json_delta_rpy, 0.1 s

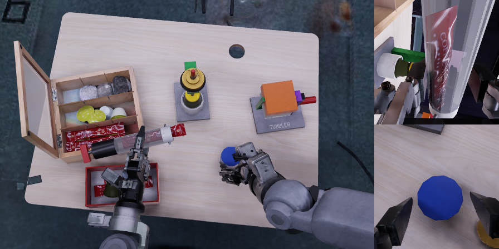R 420 -106 54, 48 33 -82, 57 -82 1, 71. L 437 125 162, 99 -5 -9, 10 14 99, 40. Camera 169 -5 1165, 29 3 -96, 9 -100 0

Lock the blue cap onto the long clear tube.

{"right": {"position": {"x": 0.5, "y": 0.1, "z": -3.5}}, "left": {"grip": 0.00}}
